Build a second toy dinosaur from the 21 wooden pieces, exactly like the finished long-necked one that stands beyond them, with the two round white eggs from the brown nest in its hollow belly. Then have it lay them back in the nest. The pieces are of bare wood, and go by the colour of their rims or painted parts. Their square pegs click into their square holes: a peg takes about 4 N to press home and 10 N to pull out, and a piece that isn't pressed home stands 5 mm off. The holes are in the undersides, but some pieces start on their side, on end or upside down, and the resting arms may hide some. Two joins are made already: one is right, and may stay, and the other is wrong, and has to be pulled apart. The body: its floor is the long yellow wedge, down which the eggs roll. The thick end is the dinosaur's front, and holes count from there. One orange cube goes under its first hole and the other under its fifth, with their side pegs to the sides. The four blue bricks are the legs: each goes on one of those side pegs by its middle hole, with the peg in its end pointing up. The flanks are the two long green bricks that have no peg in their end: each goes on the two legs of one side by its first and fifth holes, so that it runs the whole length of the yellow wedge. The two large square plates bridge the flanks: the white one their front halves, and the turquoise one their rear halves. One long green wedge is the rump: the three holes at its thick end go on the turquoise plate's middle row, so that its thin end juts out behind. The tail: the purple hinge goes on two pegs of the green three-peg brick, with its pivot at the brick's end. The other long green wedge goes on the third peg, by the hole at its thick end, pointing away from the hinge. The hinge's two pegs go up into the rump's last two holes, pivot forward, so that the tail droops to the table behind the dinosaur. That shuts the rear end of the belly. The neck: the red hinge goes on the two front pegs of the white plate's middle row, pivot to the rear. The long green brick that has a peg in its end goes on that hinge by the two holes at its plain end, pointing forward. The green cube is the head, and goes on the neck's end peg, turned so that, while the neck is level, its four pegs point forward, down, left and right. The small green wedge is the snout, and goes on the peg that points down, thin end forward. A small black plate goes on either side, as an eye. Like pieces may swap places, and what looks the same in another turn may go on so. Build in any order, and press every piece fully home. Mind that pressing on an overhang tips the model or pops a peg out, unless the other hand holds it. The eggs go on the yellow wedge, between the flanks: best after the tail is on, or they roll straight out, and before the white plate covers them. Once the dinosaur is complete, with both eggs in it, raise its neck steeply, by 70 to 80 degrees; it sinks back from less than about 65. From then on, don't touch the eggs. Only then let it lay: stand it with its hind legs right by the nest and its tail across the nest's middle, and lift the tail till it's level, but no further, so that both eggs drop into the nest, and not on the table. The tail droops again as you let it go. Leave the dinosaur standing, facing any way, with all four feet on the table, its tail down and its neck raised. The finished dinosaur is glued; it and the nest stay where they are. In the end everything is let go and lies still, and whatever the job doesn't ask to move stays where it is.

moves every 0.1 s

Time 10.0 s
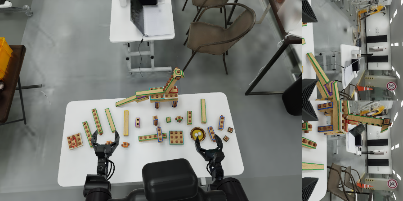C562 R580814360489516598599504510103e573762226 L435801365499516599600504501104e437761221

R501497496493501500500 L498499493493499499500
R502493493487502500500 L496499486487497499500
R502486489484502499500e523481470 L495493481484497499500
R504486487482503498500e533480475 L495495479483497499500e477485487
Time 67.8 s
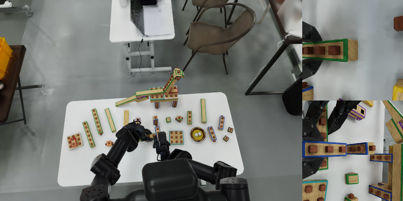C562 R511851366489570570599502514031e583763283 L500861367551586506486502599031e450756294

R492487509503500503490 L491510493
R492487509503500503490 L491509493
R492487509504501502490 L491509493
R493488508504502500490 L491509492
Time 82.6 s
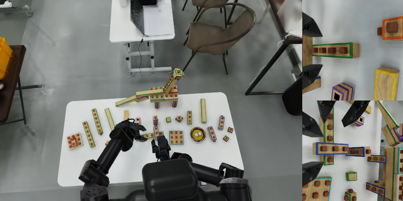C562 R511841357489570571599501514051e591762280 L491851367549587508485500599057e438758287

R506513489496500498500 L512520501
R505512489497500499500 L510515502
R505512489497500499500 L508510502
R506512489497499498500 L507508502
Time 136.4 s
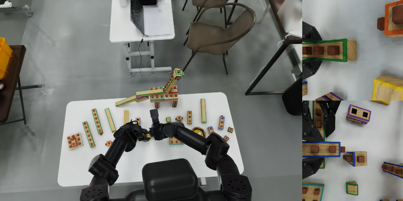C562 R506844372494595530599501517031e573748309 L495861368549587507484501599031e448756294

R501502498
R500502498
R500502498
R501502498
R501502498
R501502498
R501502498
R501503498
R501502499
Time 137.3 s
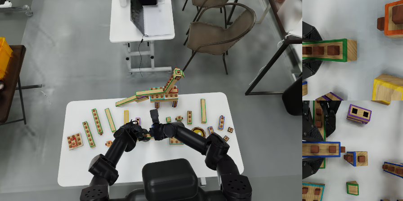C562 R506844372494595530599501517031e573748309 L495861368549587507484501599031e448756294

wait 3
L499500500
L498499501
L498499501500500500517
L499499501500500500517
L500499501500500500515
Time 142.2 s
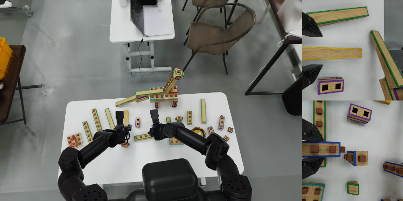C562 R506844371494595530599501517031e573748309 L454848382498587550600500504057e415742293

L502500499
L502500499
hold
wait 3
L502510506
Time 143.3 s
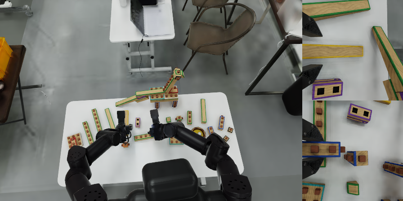C562 R506844371494595530599501517031e573748309 L456855386499587549600500503057e423745297

L502507508
L500507507
L500506507
L500505506
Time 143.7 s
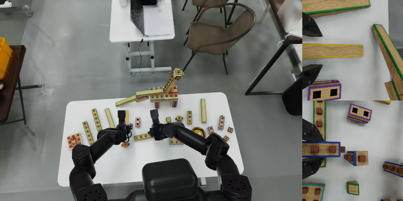C562 R506844371494595530599501517031e573748309 L456859388499587549600500503057e427746298

L501504505
L501505506
L501504505
L500501504501500500460
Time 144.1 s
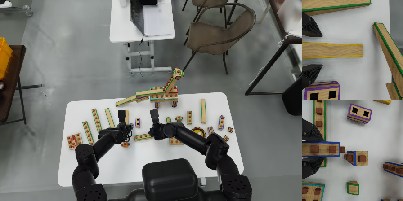C562 R506844371494595530599501517031e573748309 L456861389499587549600500503053e430747299

L500499503501500500460
L500499501500500500460
L500499500500500500470
L500499501500500500470
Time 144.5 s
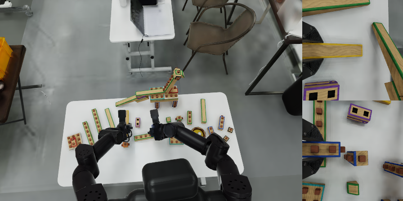C562 R506844371494595530599501517031e573748309 L456860390499587550600500502031e430747299

L499500501500499500470
hold
hold
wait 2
L500485496
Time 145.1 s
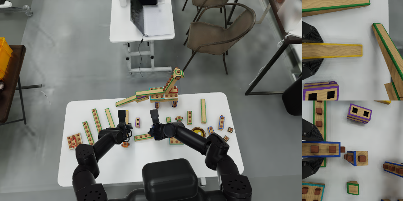C562 R506844371494595530599501517031e573748309 L456860389498587549600500503031e429747299

L499471491500499500490
L497468479501497500490
L495471468501495500490
L497483466499496499490
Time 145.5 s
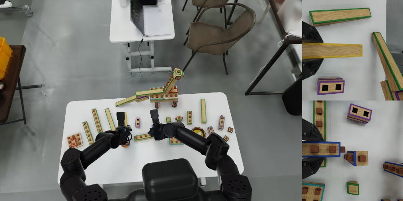C562 R506844371494595530599501517031e573748309 L455849380495587550600501509031e416744292

L497490475500497499490
L498492483500497500490
L499495485
L500495490500499499490
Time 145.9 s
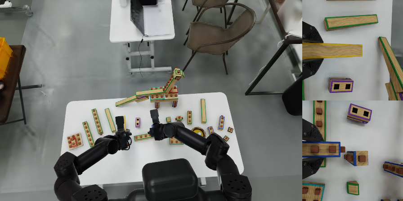C562 R506844371494595530599501517031e573748309 L455846373494587549599501512031e411743288

L498496494e495503491
L499500496e499504493
L499504495501499500490
L500506495
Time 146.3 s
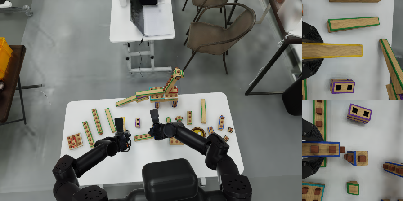C562 R506844371494595530599501517031e573748309 L454846371493587550599500513031e410744285

L500507495
L500507495500499500490
L501504497
L501502498
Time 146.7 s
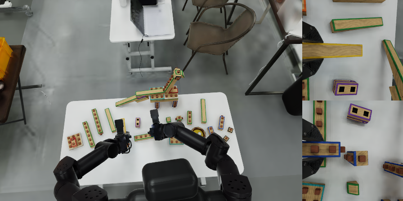C562 R506844371494595530599501517031e573748309 L454848369493587549599500515031e410745284

hold
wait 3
L499500500500501500490
L499502500
L499502500
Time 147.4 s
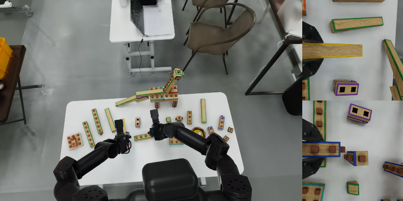C562 R506844371494595530599501517031e573748309 L453849369493587549599500514031e410745284

L500502501
L502502501
L501502500
L501502500
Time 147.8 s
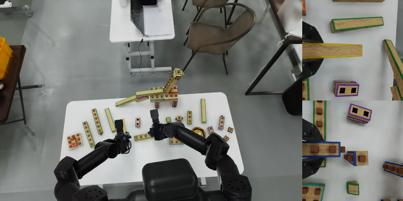C562 R506844371494595530599501517031e573748309 L453849370493587550599500514031e411746284

L501502500
L502502500
L501502500
L501503499
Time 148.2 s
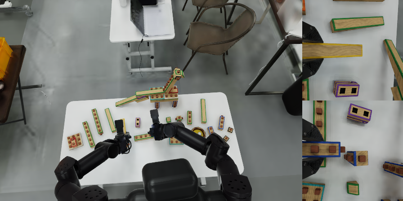C562 R506844371494595530599501517031e573748309 L453850370493587550599500514031e411746284

L501503500
L502503499
L501501500
hold
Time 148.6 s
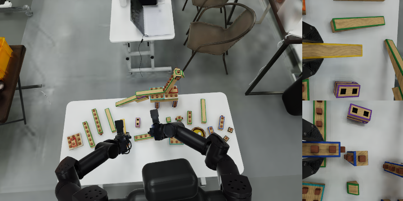C562 R506844371494595530599501517031e573748309 L454851370493587550599500514031e411746284

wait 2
L500502499
L500505498
L500506498
L500506498
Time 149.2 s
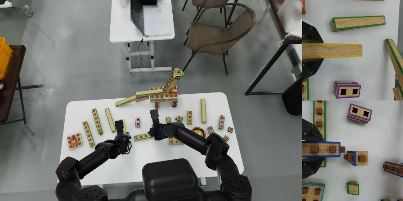C562 R506844371494595530599501517031e573748309 L454852370493586550599500514031e412747284

L499505497
L499505496
L499505496498500500490
L499506495
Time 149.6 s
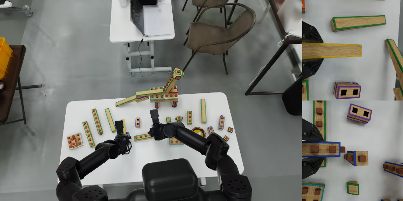C562 R506844371494595530599501517031e573748309 L454853370493586550599500514031e412747284

L500500500500500500490
hold
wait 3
L495488493
L490476486
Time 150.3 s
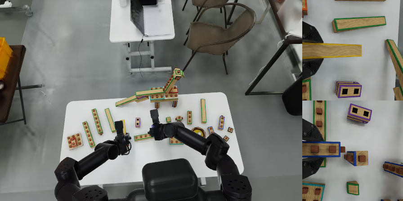C562 R506844371494595530599501517031e573748309 L453850368493587550599500514031e410746282

L482480479500498500490
L477488475501497500490
L479495473
L478497473500498500490
